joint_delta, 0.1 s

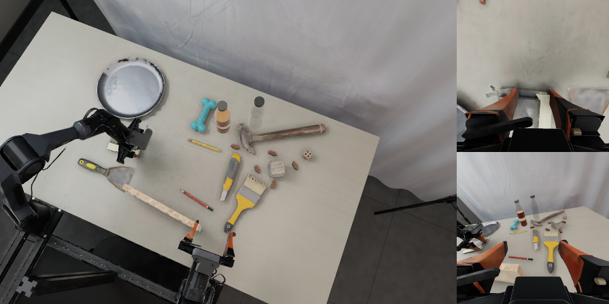R joints 1 2 0 0 20 14, 178 -272 174, 96 13 -26, 7 -97 -21, 100. L joints -25 118 -74 -17 47 73, 349 103 21, 2 -22 -97, -100 -10 0, 55. Camera 117 -346 1242, 27 12 -96, 40 -92 0

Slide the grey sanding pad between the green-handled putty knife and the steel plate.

L540480539498496544499
